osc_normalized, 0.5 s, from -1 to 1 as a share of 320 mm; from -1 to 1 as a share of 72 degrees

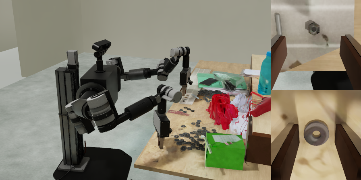R 502 -500 13, 0 0 -100, 31 -95 0, 26. L 620 129 64, 0 0 -100, -20 -98 0, 39. Base. Head -18 22. Camera 571 -1861 802, -13 93 -34, 99 14 0

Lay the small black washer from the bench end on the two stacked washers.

[-0.001, 0.001, 0.008, 0.000, 0.001, -0.002, 0.68, 0.000, 0.000, 0.000, 0.000, 0.000, 0.000, -0.08, 0.000, 0.000, 0.000, 0.000, 0.000]
